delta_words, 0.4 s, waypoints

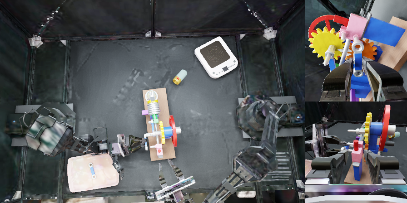R 47 900 -28, -39 22 90, 92 5 39, 29. L -37 958 56, 99 -1 13, 5 94 -34, 11. Camera 1053, 0 97 23, 100 0 0

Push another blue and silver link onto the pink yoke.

R right 0 tipaway 0 open 1 L right 11 away 2 tipaway 0 close 11
